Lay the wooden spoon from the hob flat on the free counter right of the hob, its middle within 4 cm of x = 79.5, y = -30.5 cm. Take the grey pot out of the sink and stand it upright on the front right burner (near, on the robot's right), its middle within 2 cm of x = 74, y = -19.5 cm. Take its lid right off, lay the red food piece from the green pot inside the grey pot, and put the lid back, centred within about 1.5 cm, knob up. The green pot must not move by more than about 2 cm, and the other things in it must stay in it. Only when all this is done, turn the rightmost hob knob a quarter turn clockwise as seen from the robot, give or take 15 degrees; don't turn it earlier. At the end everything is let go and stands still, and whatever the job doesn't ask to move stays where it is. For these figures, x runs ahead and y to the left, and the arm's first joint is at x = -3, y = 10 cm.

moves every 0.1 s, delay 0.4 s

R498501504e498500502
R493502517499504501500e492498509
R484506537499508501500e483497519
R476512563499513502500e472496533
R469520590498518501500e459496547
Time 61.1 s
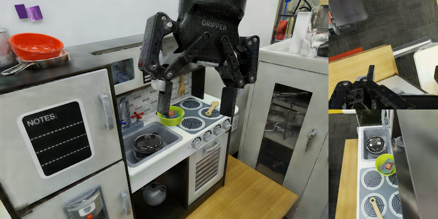C529 R508537306486593466411473463088e620471267

R466531615499523499500e447499559
R468545636501526497500e437505569
R475536603501519497500e449506554
R482547612503521495500e445513557
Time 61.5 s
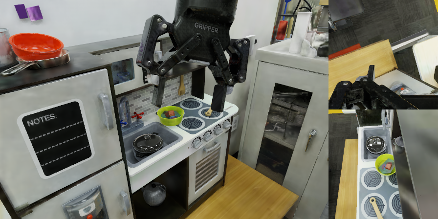C529 R504540319479592467408470473088e615471273

R491557627507524493500e443521559
R495541599507519494500e457518544
R508554617509521491500e451527550
R521566632512524488500e446536555
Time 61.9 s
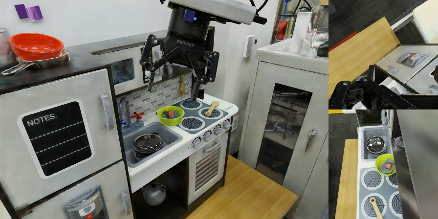C529 R499553354473592473404471496088e603472289

R516550603511518490500e457530542
R529561615513519488500e452540546
R542565623517519485500e450549547
R533546596515515487500e462540535
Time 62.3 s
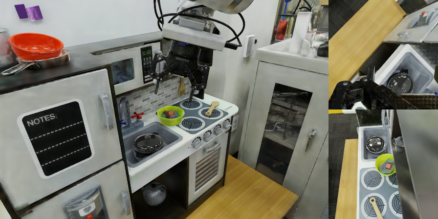C529 R504570389474596487404477517088e590478303

R543549602517514484500e460548537
R549546603520513482500e461554536
R557543609524512480500e461561536
R559539605524509479500e463565533
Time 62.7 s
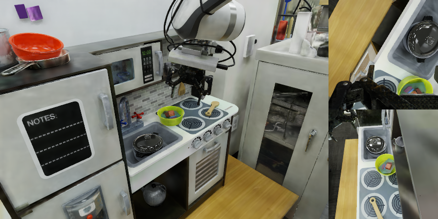C529 R518590422485599503407484534088e579489316

R550531592523506480500e467564529
R537521576520503482500e473558523
R524510558517501485500e479547516
R512502540512500489500e485533509
